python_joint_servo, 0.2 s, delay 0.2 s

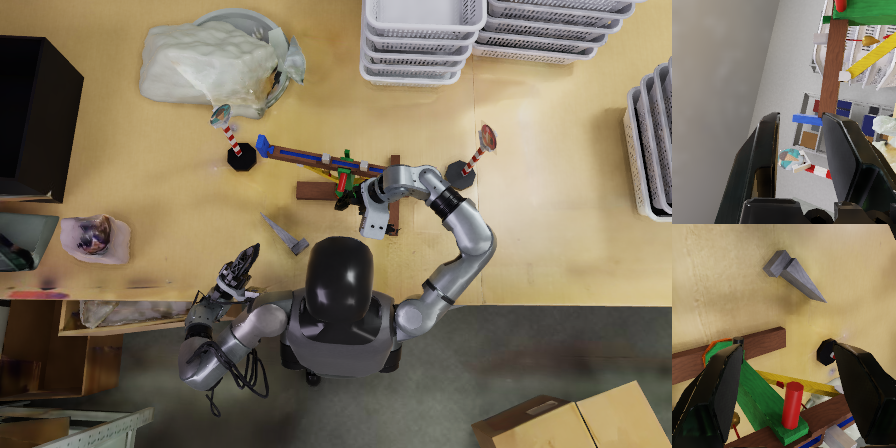R joints -121 -59 88 6 30 -47 67, 226 6 252, -16 49 -86, 0 87 50, 55. L joints 50 50 20 -18 64 -35 72, 129 209 200, 78 -49 39, 35 -19 -92, 25. Camera -48 9 1340, 21 2 -98, 10 -100 0
right.servo_j([-2.119, -1.025, 1.537, 0.098, 0.520, -0.828, 1.165])
right.gripper.move(0.055)
left.servo_j([0.874, 0.873, 0.342, -0.308, 1.125, -0.617, 1.259])
left.gripper.move(0.025)

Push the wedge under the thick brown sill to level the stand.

right.servo_j([-2.021, -0.749, 1.499, -0.015, 0.010, -0.877, 1.005])
right.gripper.move(0.056)
left.gripper.move(0.026)
